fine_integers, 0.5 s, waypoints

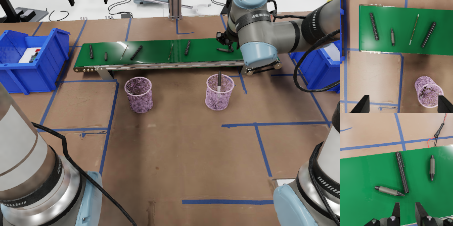R 575 -205 126, 54 -13 -83, -16 -99 5, 23. L 520 250 316, 0 0 -100, 6 -100 0, 89. Camera -123 23 614, 63 1 -78, -1 -100 -3
57511,-20456,12585,29074,-2131,8712,2285,52028,25029,31621,-31392,-926,-27,8860

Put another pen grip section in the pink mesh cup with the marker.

62872,-27108,10367,27081,-4462,12291,2240,52028,25029,31623,-31392,-926,-27,8860
